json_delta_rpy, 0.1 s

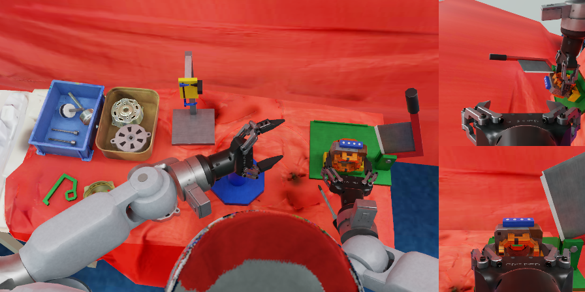R 518 -218 71, 95 2 -30, 1 -100 -1, 80. L 456 -54 228, 54 -84 -8, -29 -9 -95, 102. Camera -33 21 1107, 46 5 -89, 12 -99 0

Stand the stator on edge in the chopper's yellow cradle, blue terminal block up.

{"right": {"position": {"x": -0.1, "y": -0.4, "z": -1.1}, "grip": 0.38}}
